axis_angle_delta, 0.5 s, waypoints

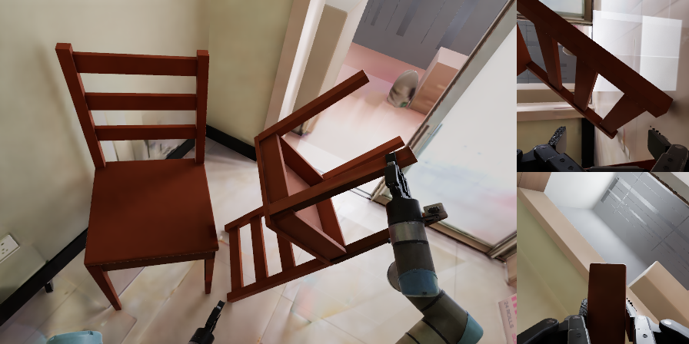R 521 -454 935, 96 -2 27, 17 -73 -66, 37. L 406 -71 157, 87 -45 -19, -17 10 -98, 87. Camera -10 8 1447, 66 -15 -74, -5 -99 16

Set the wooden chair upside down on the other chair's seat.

right position: 0.0 1.2 0.3; rotation: -0.84 0.04 0.54 1.1; gripper: 0.0
left position: 0.0 0.0 0.0; rotation: 0.75 -0.57 -0.34 0.1; gripper: 8.8
